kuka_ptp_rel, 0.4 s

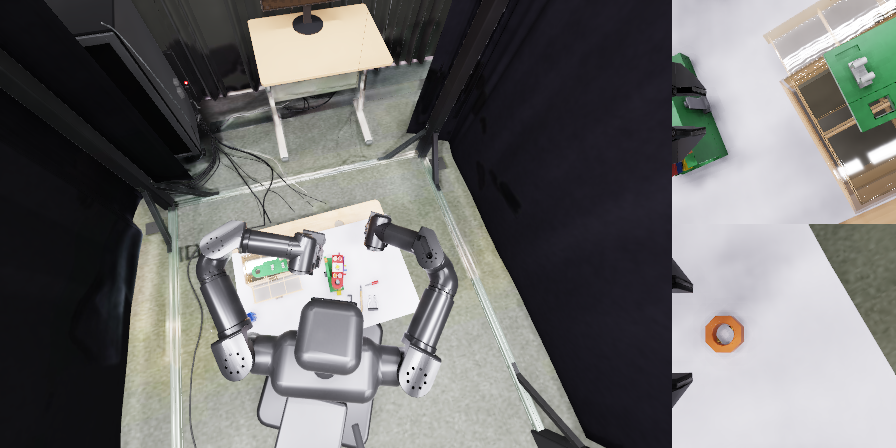R joints -100 -22 128 -87 113 -50 -31, 485 -163 84, -1 1 -100, -99 16 1, 58. L joints -103 31 -109 -124 -112 -69 26, 343 90 160, -3 -4 -100, 99 -16 -3, 24. Camera 66 -6 1294, 38 2 -92, 8 -100 2

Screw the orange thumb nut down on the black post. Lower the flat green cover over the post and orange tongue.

R: GRIP(57.7)
L: PTP_REL {A1 -1.79, A2 3.61, A3 -1.09, A4 -1.50, A5 4.06, A6 -0.78, A7 -3.13}
L: GRIP(23.5)
